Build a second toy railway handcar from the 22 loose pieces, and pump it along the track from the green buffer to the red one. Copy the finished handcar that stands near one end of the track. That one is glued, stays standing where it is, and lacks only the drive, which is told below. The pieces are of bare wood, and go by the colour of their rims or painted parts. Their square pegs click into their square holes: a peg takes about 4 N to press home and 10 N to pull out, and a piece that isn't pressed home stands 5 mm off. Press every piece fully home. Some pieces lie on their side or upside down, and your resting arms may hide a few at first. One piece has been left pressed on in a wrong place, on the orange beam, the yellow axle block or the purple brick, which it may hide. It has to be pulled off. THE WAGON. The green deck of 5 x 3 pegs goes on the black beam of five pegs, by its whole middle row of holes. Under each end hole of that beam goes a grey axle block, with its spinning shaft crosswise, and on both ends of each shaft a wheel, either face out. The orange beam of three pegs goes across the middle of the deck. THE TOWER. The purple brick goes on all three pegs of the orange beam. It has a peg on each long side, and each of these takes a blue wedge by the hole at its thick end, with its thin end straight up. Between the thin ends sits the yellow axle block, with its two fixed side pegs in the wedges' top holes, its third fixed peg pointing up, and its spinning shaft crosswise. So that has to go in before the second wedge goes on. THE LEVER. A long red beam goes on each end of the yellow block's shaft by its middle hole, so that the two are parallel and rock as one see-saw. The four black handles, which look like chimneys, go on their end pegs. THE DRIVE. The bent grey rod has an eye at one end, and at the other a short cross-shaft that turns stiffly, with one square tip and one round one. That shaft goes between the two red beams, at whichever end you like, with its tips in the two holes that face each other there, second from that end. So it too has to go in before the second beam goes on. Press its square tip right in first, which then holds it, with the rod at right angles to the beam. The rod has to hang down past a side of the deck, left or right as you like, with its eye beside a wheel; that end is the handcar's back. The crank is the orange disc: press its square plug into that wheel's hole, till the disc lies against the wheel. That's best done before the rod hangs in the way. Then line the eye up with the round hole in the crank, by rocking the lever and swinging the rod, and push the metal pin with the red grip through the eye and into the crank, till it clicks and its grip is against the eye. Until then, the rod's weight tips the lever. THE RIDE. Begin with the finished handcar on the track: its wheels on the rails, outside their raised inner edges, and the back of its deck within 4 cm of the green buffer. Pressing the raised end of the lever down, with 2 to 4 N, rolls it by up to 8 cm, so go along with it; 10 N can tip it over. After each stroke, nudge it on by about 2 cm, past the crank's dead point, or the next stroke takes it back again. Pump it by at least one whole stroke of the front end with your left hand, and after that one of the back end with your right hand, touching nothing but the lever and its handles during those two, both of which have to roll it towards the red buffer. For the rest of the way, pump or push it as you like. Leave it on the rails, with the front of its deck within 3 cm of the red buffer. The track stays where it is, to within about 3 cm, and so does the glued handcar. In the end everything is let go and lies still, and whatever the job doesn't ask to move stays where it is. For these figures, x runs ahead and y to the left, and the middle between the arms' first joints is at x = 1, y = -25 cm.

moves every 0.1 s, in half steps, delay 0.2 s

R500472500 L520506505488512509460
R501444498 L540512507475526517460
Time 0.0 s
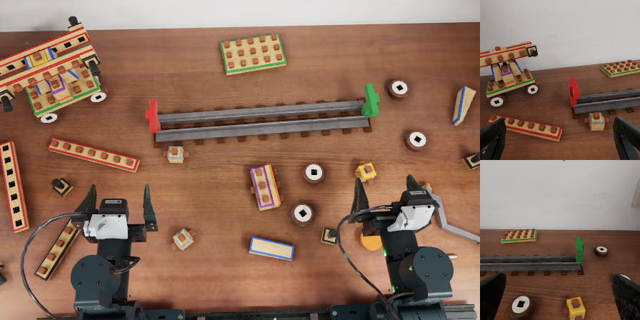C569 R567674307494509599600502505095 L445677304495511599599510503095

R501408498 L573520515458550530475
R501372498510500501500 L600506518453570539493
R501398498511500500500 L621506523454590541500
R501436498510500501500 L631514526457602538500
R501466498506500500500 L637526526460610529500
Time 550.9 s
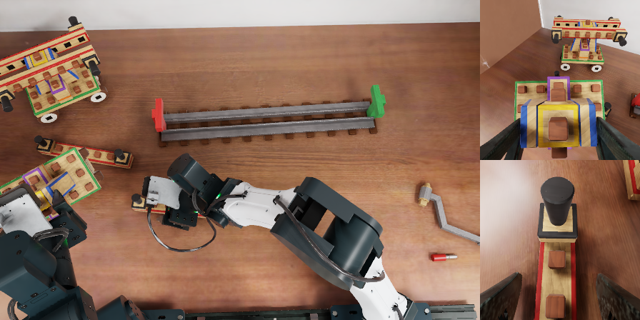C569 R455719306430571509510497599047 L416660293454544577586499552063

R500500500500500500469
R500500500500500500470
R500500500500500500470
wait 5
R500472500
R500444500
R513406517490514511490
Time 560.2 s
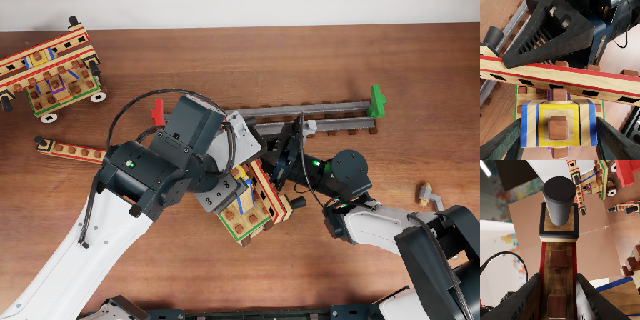C569 R501666321407496537484594471031 L498659304542587526559496419063

R499470502507502505490 L508504496
R499470502507502505490 L508504496
R499470502507502505490 L508506494496504499490
R500472500507500505490 L508508494496504501490
R500472500507500505490 L508508494496504501490
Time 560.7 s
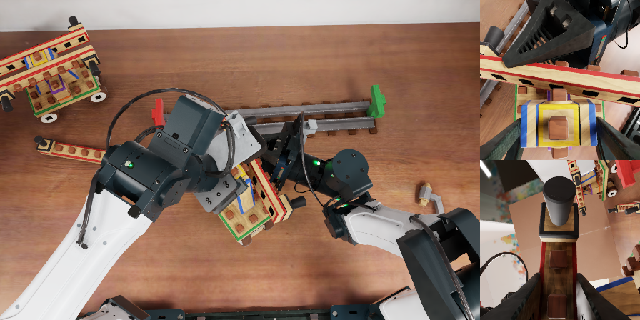C569 R501665321407495537484594471031 L498659304542587526559496419063

R500472500507500505490 L508508494496504501490
R500474500507500505490 L508508494496504501490
R500474500507500505490 L508508494496504501490
R500474500507500505490 L508508494496504501490
R500472500507500505490 L508508494496504501490
R500470500505500504490 L508508494496504501490
R500468500505500504490 L508508494496504501490
R500466500507500505490 L508510494496504501490
R500464500509500505490 L508510494494504500490
R500462500509500505490 L508512494494504500490
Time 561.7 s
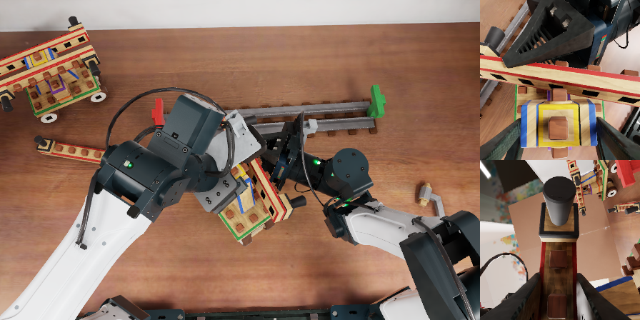C569 R502665321407496537484594470031 L498658304542587527559496419063

R500460500509500505490 L508512494494504500490
R500460500509500505490 L508514494494504500490
R500460500509500505490 L508514494494504500490
R501462498509500505490 L508514494494504500490
R501460498511500506490 L508514494494504500490
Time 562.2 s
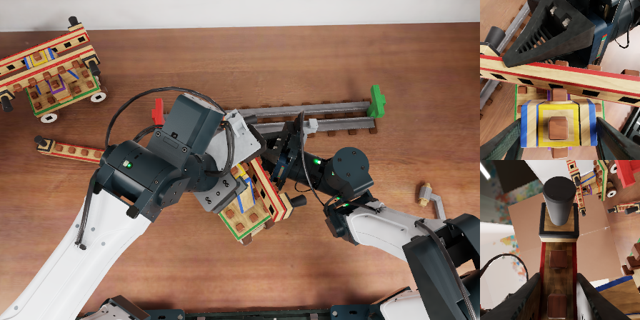C569 R502664321407497537485594470031 L498658304542587527559496419063

R500462500511500506490 L508514494494504500490
R498462499510500508490 L508514494494504500490
R498464499508500507490 L508516494494504500490
R500464500508500507490 L508516494494504500490
R500464500509500505490 L508516494494504500490
R502482501505500504490 L509516493494504500490
R505498504500500500490 L509514493494506500490
R507498505 L509514493494506500490
R509496505 L509514493494506500490
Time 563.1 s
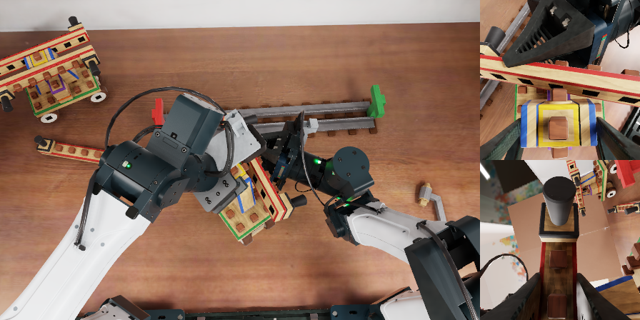C569 R502664321407497537485594470031 L498658304543586527559496419063

R511488504513500494490 L509514493494506500490
R514482503526500486490 L509514493494506500490
R515474501538500482490 L511514493494506500490
R516468497548500478490 L508514494494506500490
R515464495550498477490 L506514496495504502490
R513464488552496478490 L501516504
R511468487550496479490 L494516511501498509490
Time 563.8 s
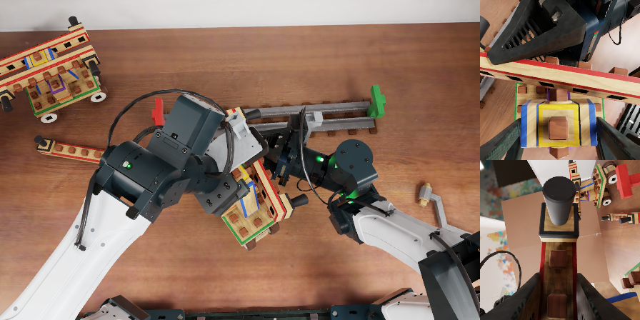C569 R503661322408502539496599485031 L500658302547586522556491417063

R510476484545494480490 L492514512502496507490
R508480484538494482490 L490510511504496508490
R508482484536494483490 L488506511504496506490
R508484484536492483490 L488506509504496506490
R508484484534492482490 L490506505502496505490
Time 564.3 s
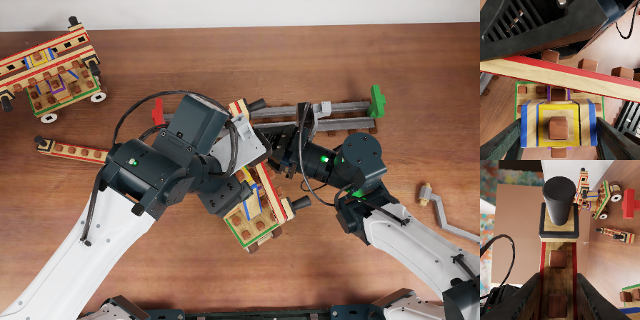C569 R504656321408504540509599509031 L501659302546586521555491417063

R507488486525494488490 L490506503
R506492487519494494490 L492506499
R505498491510494497490 L494504498
R505502493505494498490
R505502493503494499490
